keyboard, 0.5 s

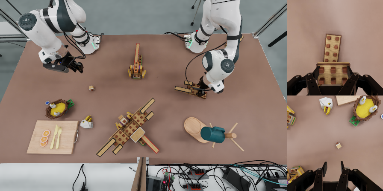R -442 659 416, 0 100 1, -98 0 21, 43. L 409 846 354, 1 100 5, -25 5 -97, 78. Camera 939, -2 94 34, 100 2 0

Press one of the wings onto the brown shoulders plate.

R> x1 L> a16 f12 w6 k1 e3 x40
